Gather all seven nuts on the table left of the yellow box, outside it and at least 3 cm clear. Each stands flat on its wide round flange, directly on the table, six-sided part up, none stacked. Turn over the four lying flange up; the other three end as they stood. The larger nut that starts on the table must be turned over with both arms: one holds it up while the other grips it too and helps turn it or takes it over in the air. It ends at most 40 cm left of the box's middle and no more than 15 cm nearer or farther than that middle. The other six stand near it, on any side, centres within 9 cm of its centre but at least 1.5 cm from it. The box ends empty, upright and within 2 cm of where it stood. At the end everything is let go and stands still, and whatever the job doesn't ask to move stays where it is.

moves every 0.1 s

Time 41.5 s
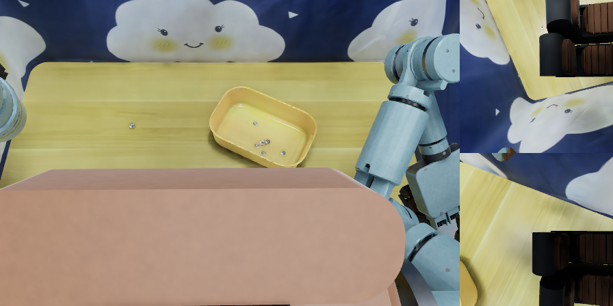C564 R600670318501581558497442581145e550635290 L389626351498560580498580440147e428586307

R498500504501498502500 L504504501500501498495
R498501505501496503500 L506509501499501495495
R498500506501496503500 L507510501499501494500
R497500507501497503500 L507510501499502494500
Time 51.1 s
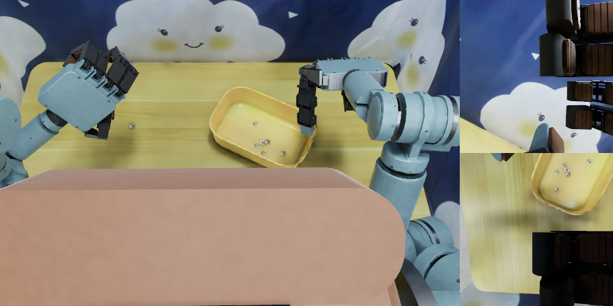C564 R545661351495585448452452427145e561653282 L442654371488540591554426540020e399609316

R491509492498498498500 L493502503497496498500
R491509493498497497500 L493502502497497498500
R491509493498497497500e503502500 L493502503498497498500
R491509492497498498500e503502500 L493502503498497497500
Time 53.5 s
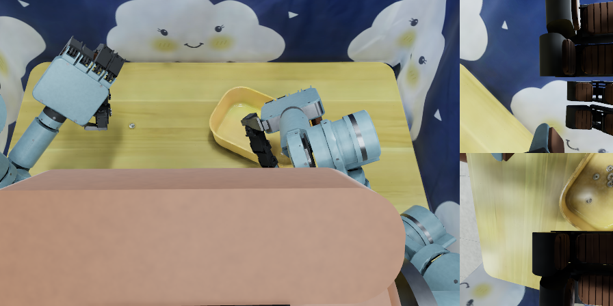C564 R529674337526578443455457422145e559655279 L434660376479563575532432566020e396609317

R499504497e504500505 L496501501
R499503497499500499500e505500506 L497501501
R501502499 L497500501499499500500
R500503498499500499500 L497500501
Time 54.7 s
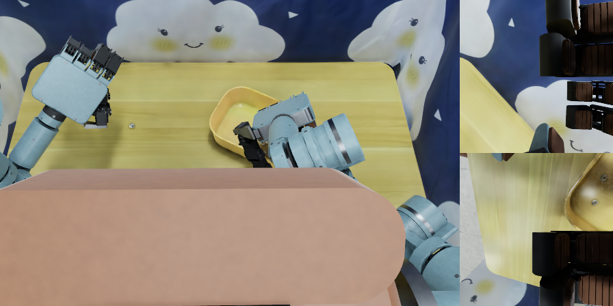C564 R527676335531576443454459421145e560654281 L433662376479566572529434569020e395608317

R500502499
hold
R501502499
R501502499
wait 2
L499505502493498498500
L499511504487496496500
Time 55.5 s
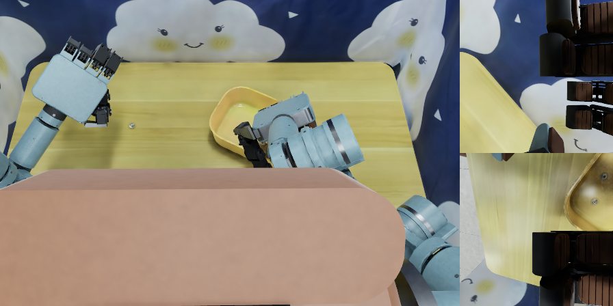C564 R527676335532576443454460421145e560654281 L433663377478570568526437573020e395607317

L499507504491497497500
L502507502491498498500
L505511501488497498500
L505508501490498498500
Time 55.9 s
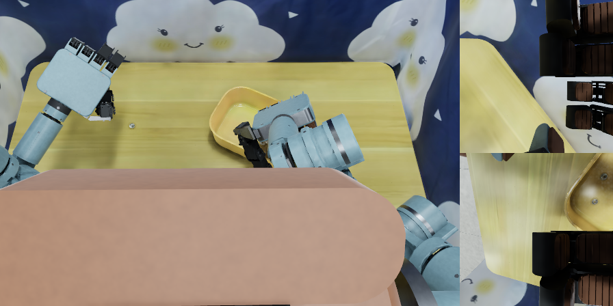C564 R527676335532576443454460421145e560654281 L433668378479582554520450584020e394603318

Re503498506 L506507499491500498500
Re504498507 L507509498489500498500
L508508498489500499500
L509507496490500500500
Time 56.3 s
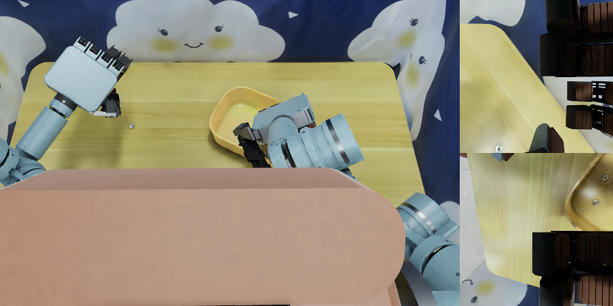C564 R527677334531576442454459421145e561654282 L437672377481591538519466592020e395598318

L509507495490501500500
L509506494490501500500
L506504496493500500500
L507504495493501500500
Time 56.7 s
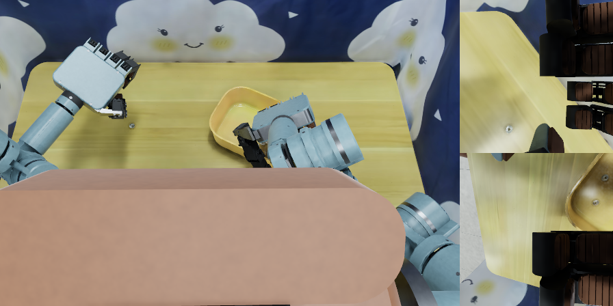C564 R527677334531576443454459421145e561654282 L440675375481595527519477595020e396594318

L508506492491502501500
L508505492491502501500
L506504493493502500500
Re503498506 L504507496498498501500
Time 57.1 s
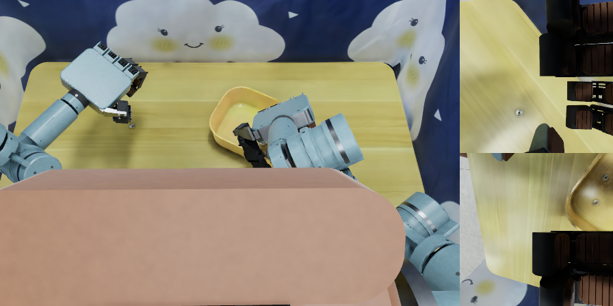C564 R527677334531576442454459421145e561654282 L443678371481597514521490597020e397589318

Re503498506 L502510498501495502500
L503511497501496502500
L502510498501496502500
L502509498500496501500
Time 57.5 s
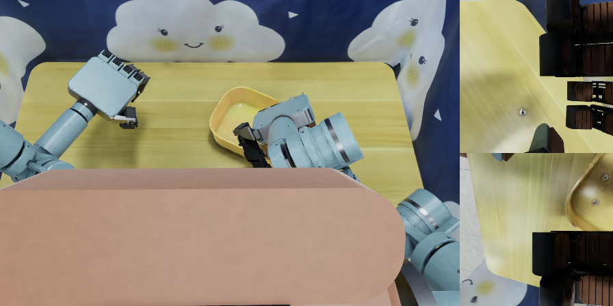C564 R527677334531576443454459421145e562654283 L444682371477596514515489598020e401593318

L502509498500497501500
L502506499
L501505499501498501500
L500505499502497501500e510507499
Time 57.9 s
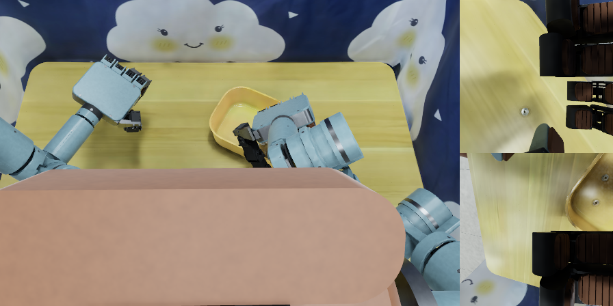C564 R527677334531576443454459421145e562654284 L444684370475596514512488599020e403596318

L502506499501497501500
L502506499
L501505499501498500500
Re503498505 L500504500
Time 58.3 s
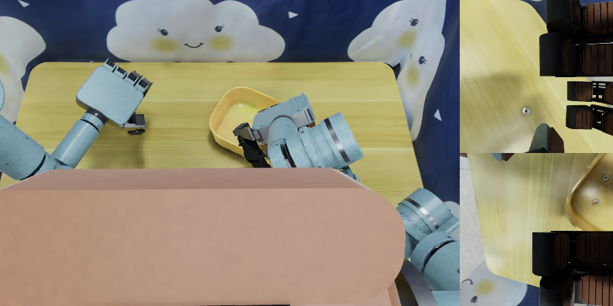C564 R527677334531576442454459421145e562654284 L444687370473595515508486599020e407600318

Re503498505 L501504499500498501500
L500504500
L501503499501499500500
L501503499
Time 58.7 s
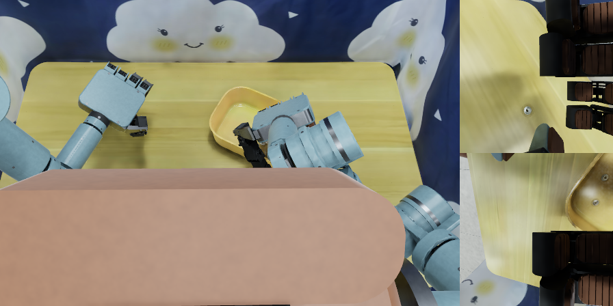C564 R527677334531576443454459421145e563653285 L444688370472595515506486599020e408601317

L501503499500499501500
L500502500
L501503500500499500500
L500503500
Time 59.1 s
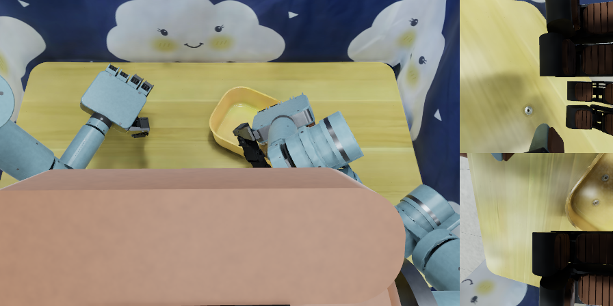C564 R527677334531576443454459421145e563653285 L445689370471594515504486599020e408603317

L501502499501499500500
L501502500
L501503499500499501500e496505500
L500503499e495505500
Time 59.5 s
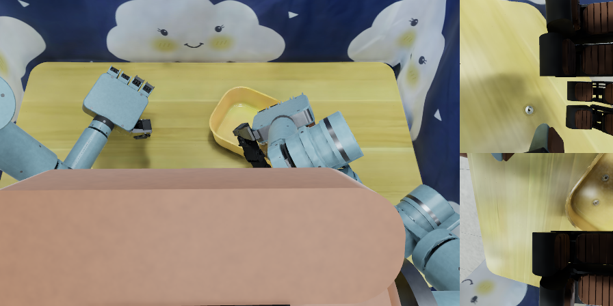C564 R527677334531576443454459421145e563653285 L445690370469594516503484599020e408605317

L500502500500499500500
L500502500501498500500
hold
Re502498504
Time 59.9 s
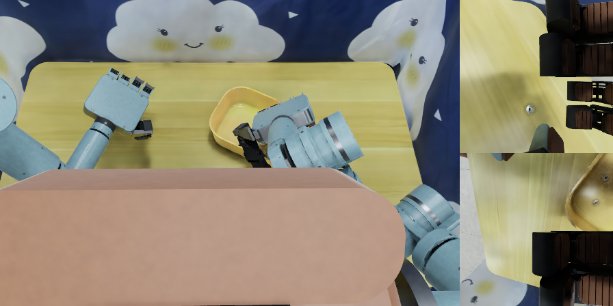C564 R527677334531576443454459421145e563653285 L445691370469594516501484599020e408606317

Re502498504
hold
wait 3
R500506501
R501511502
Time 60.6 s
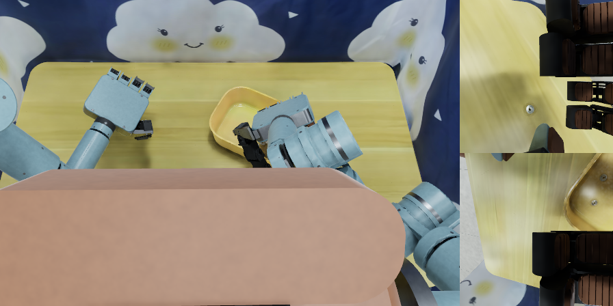C564 R527678335531576443454460421145e564654286 L445691370469594516501484599020e408606317

R502512502
R501512501
R501511501
R501509501
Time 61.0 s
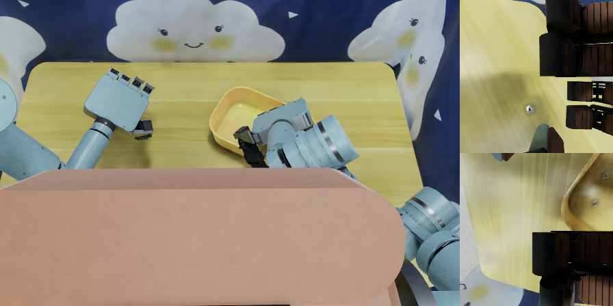C564 R527682336531576443454460421145e566655284 L445691370469594516501484599020e408606317

R501507501
R501507501
R500507501
R500506501
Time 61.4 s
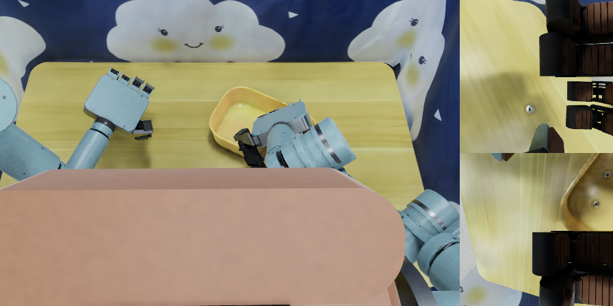C564 R527685336531576443454460421145e567656283 L445691370469594516501484599020e408606317

R501505501
R501505501
R500505501
R500504500
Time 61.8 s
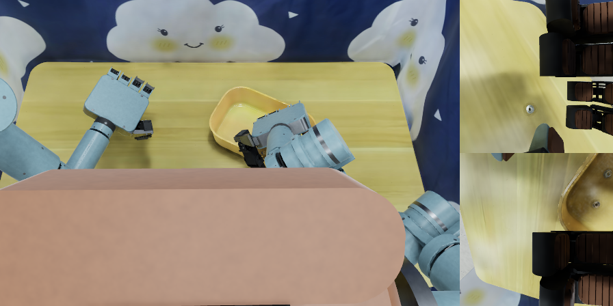C564 R527687337531576443454460421145e567657283 L445691370469594516501484599020e408606317

R501504500
R501504501
R500503500
R500502500
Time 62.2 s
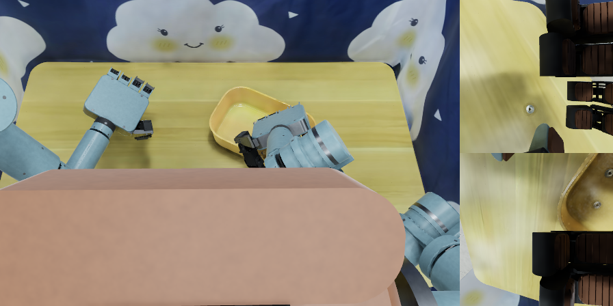C564 R527689337531576443454459421145e568657283 L445691370469594516501484599020e408606317

R500502501
R500503501
R500503500
R501502500
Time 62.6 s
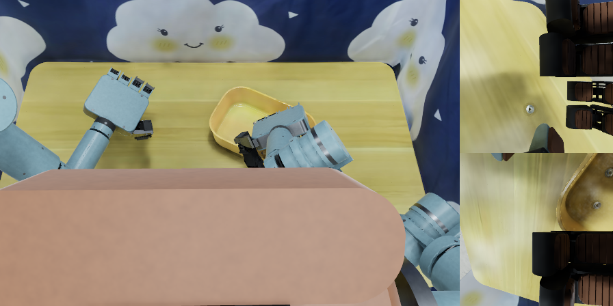C564 R527690337531576443454460421145e568657282 L445691370469594516501484599020e408606317

R501502500
R500503500
R500502500
R500502500
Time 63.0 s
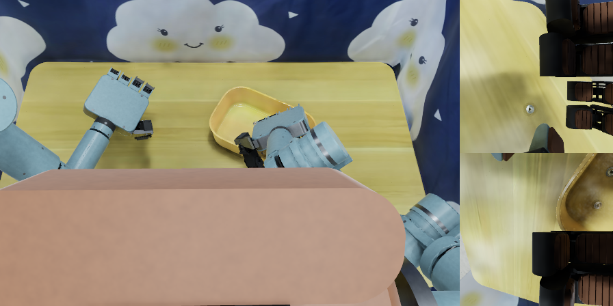C564 R528691337531576443454460421145e568658282 L445691370469594516501484599020e408606317

R500503501
R500502501
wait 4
R500500499
R499500498
R499500498
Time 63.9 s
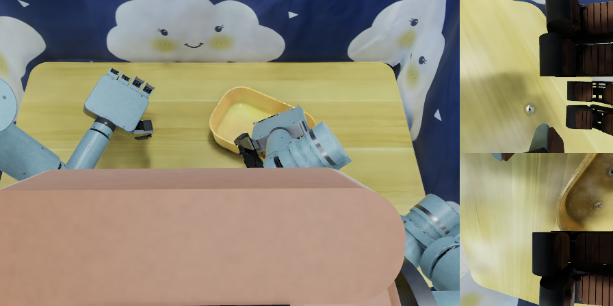C564 R528692337531576443454459421145e568658282 L445691370469594516501484599020e408606317

R499500497
R499500497
R499500498
R499500498
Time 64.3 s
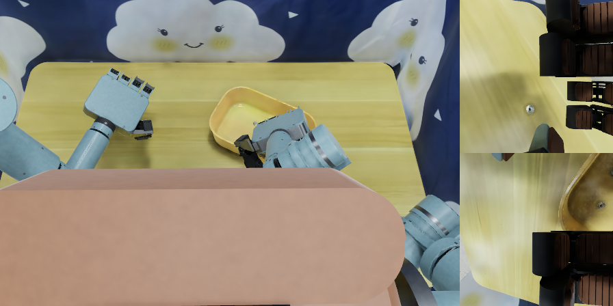C564 R528692336531576443453459421145e568658281 L445691370469594516501484599020e408606317

R499500498
R499500498
R499500497
R499500498
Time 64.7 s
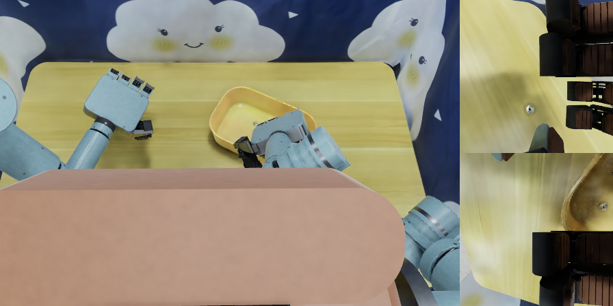C564 R527692336531576443453459421145e568658281 L445691370469594516501484599020e408606317

R499501499
R500502500
R500502500
R500502500
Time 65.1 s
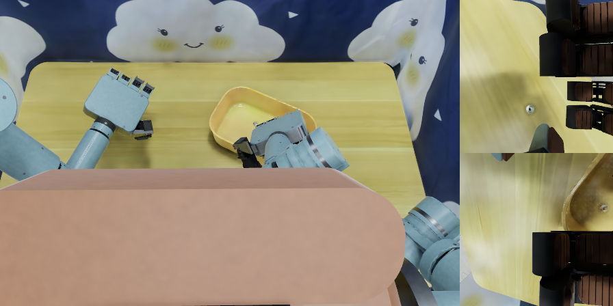C564 R527692335531576443454460421145e568658281 L445691370469594516501484599020e408606317

R500502500
R500502499
R500502499
R500502500
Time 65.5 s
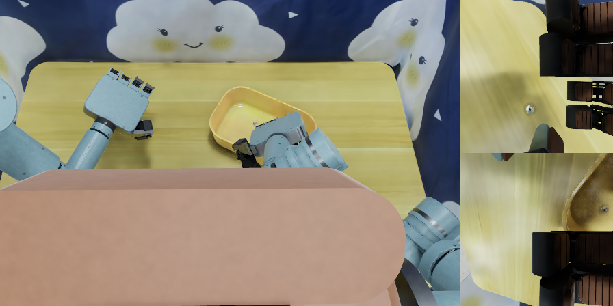C564 R526693335531576443454459421145e568659280 L445691370469594516501484599020e408606317

hold
R500501500
R500502500
hold
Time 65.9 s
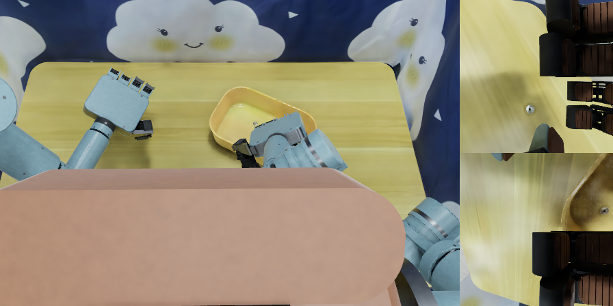C564 R526694335531576443454459421145e568659280 L445691370469594516501484599020e408606317

R500501499
R500501500
R500502500
hold
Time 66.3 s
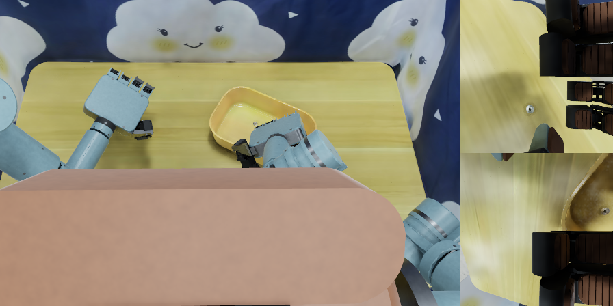C564 R526694335531576443454459421145e569659280 L445691370469594516501484599020e408606317

hold
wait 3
R504500501
R507500502
R507500502
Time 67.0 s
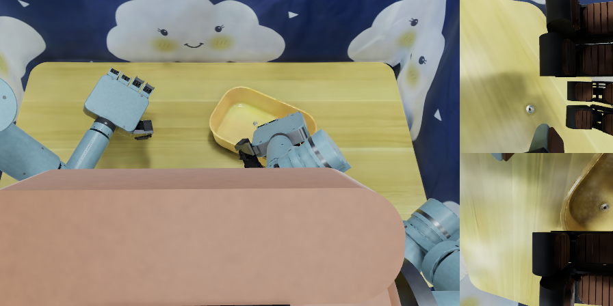C564 R528694336531576443454460421145e570659280 L445691370469594516501484599020e408606317

R506500502
R506500502
R505500501
R505500501
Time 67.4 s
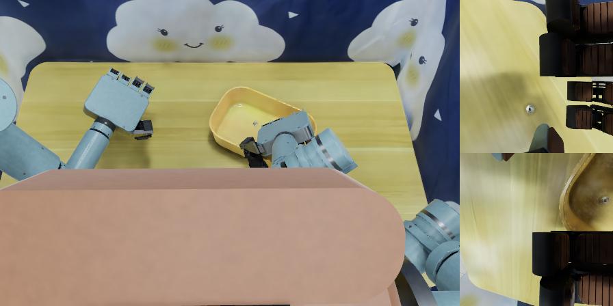C564 R530694337531576443454460421145e572660280 L445691370469594516501484599020e408606317

R505500501
R504500501
R503500501
R503500501
